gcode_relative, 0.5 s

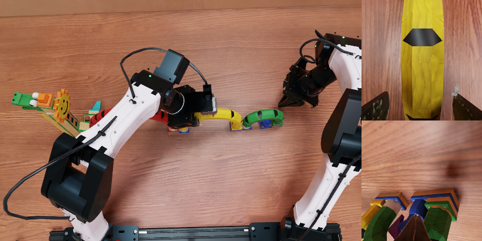R 364 -269 75, -13 45 -88, -37 -85 -38, 0. L 319 -11 117, 2 -50 -86, -100 -1 -1, 55. Camera 19 24 908, 34 1 -94, -2 -100 -1

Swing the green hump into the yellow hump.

T2 G91 G1 X1.5 Y-0.3 Z4.2 A-0.6 B-0.8 C0.1 S55.1
